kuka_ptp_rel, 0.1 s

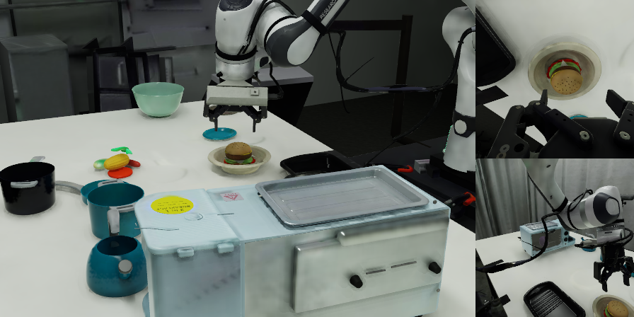R joints -4 24 -16 -113 -20 132 115, 541 -260 114, -17 -32 -93, 86 -50 2, 88. Camera 1199 965 578, -45 -82 -36, -88 48 0

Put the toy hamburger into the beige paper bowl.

PTP_REL {A1 -0.02, A2 -0.05, A3 0.02, A4 -0.06, A5 -0.02, A6 0.04, A7 0.02}
GRIP(87.6)
